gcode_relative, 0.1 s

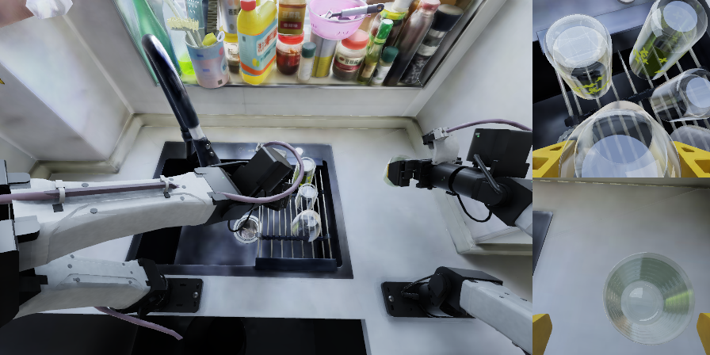R 293 -306 120, 70 12 -71, 13 -99 -4, 93. L 248 47 86, 54 -32 -78, -37 -92 12, 56. Camera -20 59 584, 51 1 -86, 2 -100 0

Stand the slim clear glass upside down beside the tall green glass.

T1 G91 G1 X0.0 Y-2.2 Z-0.1 A-0.9 B0.1 C-0.1 S94.0
T2 G91 G1 X-0.1 Y-0.1 Z-2.1 A0.3 B0.2 C-0.3 S38.6
